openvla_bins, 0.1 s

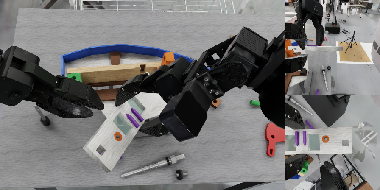R -25 41 582, -65 37 67, -64 -74 -21, 60. L -88 25 528, 76 36 55, -65 37 66, 32. Camera 867, 8 -40 -91

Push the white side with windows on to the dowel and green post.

128 128 128 128 128 128 48 132 130 132 128 128 128 78
